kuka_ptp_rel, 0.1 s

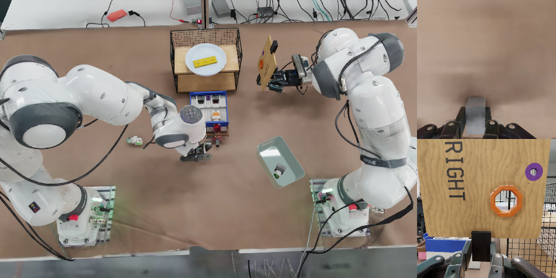R joints 39 48 -41 -120 107 65 -156, 500 -237 137, -3 100 0, 100 3 0, 26. L joints -48 22 -17 -135 15 156 100, 208 62 26, 0 -1 -100, -5 100 -1, 24. Camera -185 17 1055, 40 -1 -91, -4 -100 -1

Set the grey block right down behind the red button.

R: GRIP(0.0)
L: PTP_REL {A1 0.13, A2 -0.76, A3 -0.25, A4 -0.16, A5 -0.45, A6 -0.54, A7 0.33}
L: GRIP(0.0)
